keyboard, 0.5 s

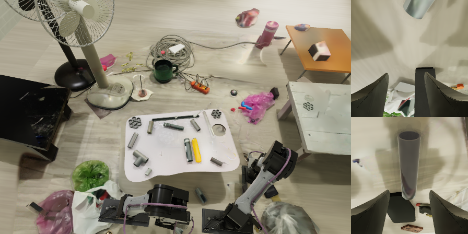R 456 1160 296, 6 100 6, 98 -5 -18, 57. L -52 1142 131, -3 100 8, -24 7 -97, 51. Camera 985, 2 84 55, 100 -2 0

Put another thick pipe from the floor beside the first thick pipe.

R> a1 L> d63 f8 s54 k2 e22 l17
